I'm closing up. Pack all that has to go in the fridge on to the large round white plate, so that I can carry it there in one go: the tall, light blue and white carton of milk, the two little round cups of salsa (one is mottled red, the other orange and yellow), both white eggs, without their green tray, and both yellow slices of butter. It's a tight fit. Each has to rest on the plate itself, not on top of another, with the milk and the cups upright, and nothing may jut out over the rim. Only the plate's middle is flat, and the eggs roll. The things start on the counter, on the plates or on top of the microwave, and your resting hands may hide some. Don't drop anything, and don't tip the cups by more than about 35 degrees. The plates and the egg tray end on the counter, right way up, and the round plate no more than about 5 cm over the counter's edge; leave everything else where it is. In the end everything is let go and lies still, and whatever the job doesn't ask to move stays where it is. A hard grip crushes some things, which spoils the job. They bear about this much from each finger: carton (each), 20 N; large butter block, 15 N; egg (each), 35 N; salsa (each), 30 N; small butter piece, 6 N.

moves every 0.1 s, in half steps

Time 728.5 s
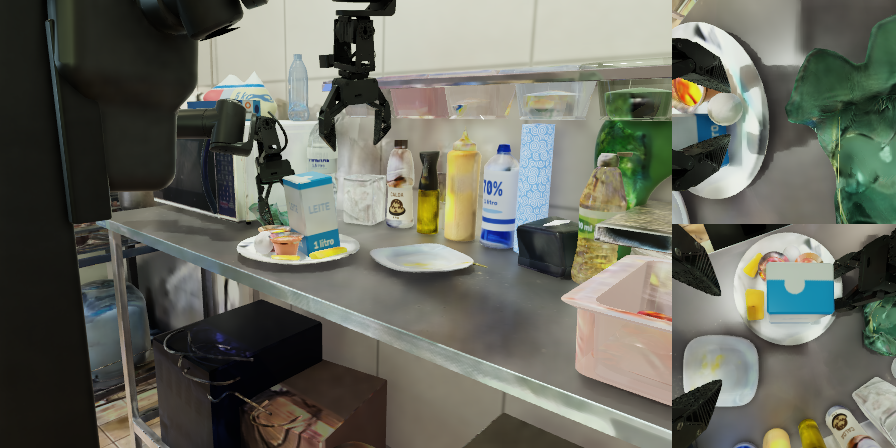C513 R512525517503598521590489542095e528436438 L471571550521594475594487531053e373501577

L500448500
L499414504500500498511
L495394505500500498511
L490388501502500498528e497478512
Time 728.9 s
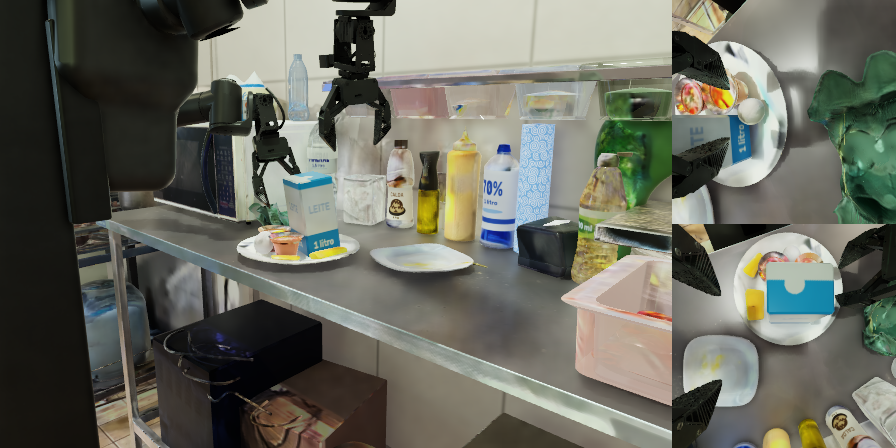C513 R512525517503598521590489542095e528436438 L469555549520594474594489531064e373497579

L486388500502500498523e497476512
L488408497502500498528
L492428501502498498518
L496460500502500498511
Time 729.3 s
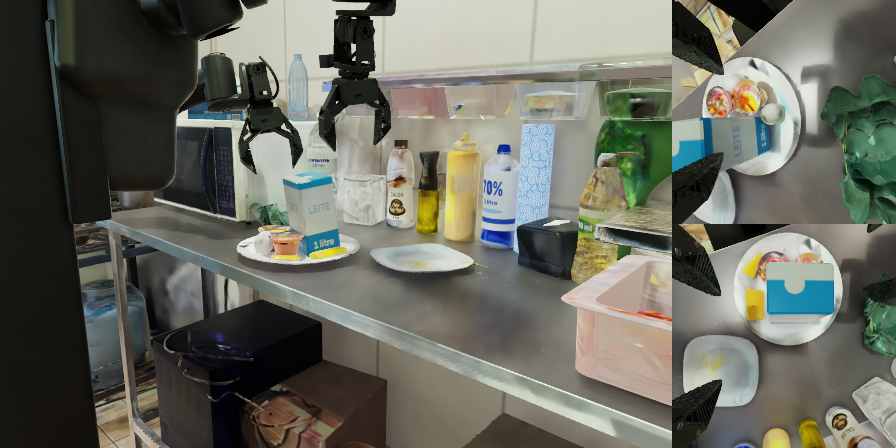C513 R512525517503598521590489542095e528436438 L466539548521594474594488531093e373493581

L500484504
L500496504
L500496504
L500496504
L500496504
L500498502
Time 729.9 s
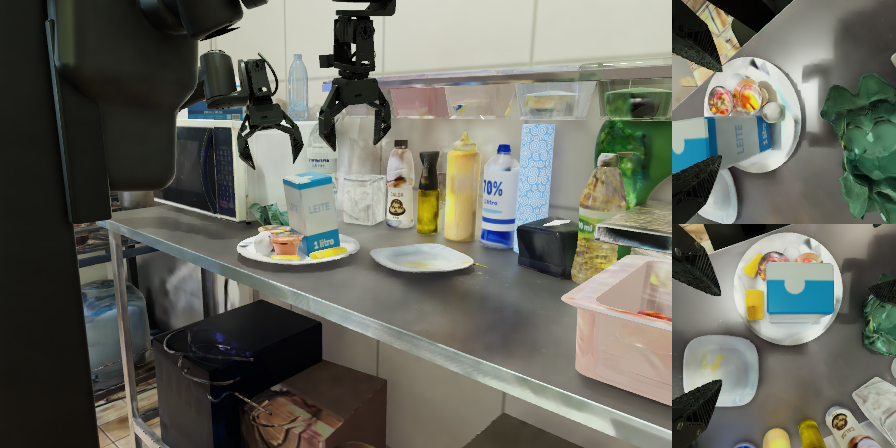C513 R512525517503598521590489542095e528436438 L466538549521594474594487531095e373492582

hold
hold
hold
hold
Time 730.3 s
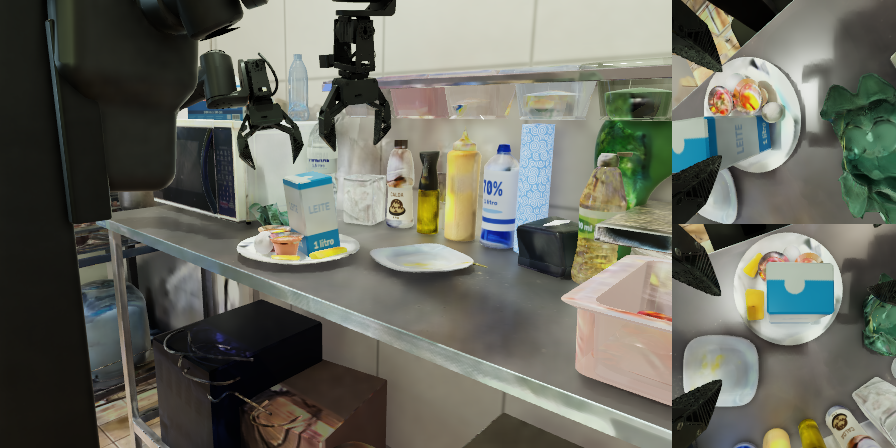C513 R512525517503598521590489542095e528436438 L466538549521594474594487531095e373492582

hold
hold
hold
hold
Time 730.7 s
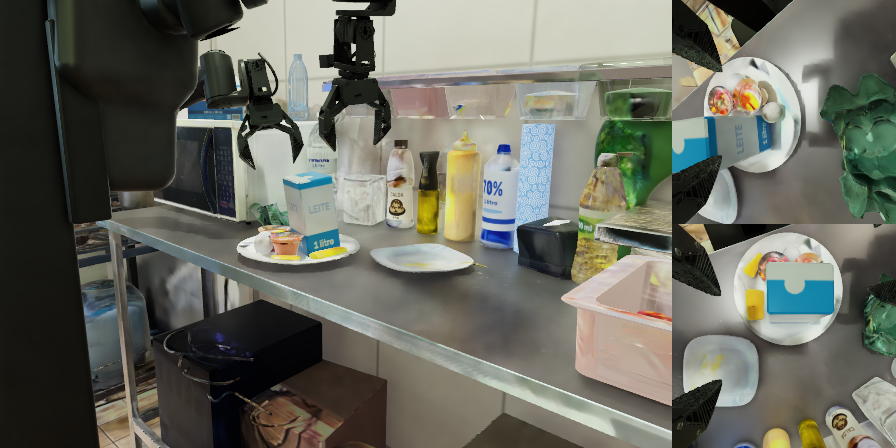C513 R512525517503598521590489542095e528436438 L466538549521594474594487531095e373492582

hold
hold
hold
hold
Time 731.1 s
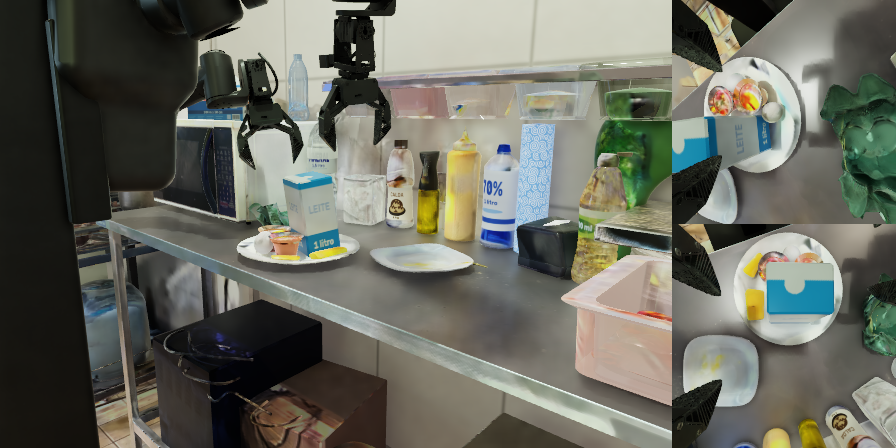C513 R512525517503598521590489542095e528436438 L466538549521594474594487531095e373492582

done
